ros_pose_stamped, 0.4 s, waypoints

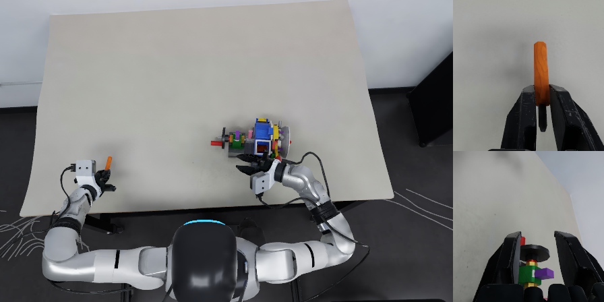R 271 -73 174, 36 88 -32, 65 1 76, 29. L 275 333 82, 72 -12 -69, -4 -99 12, 11. Camera -10 -36 1051, 34 0 -94, -1 -100 -1
right_pose: {position: {x: 0.2708, y: -0.0728, z: 0.1737}, orientation: {x: -0.400, y: -0.707, z: -0.578, w: 0.073}}
right_gripper: {position: 0.0290}
left_pose: {position: {x: 0.2752, y: 0.3332, z: 0.0823}, orientation: {x: 0.919, y: 0.004, z: 0.389, w: 0.065}}
left_gripper: {position: 0.0111}

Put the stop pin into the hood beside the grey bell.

right_pose: {position: {x: 0.2742, y: -0.0603, z: 0.1725}, orientation: {x: -0.389, y: -0.714, z: -0.577, w: 0.080}}
right_gripper: {position: 0.0296}
left_pose: {position: {x: 0.2824, y: 0.1966, z: 0.1200}, orientation: {x: 0.914, y: -0.154, z: 0.300, w: 0.225}}
left_gripper: {position: 0.0000}
